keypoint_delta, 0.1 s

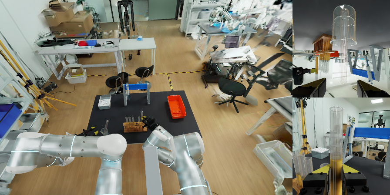R -46 1044 732, -64 13 76, 76 1 65, 18. L -475 1083 628, 76 14 63, -64 0 77, 44. Camera 1243, -1 72 69, 100 1 0

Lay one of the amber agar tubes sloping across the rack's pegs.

R474469479524527515499528490 L500500500497500503503500496
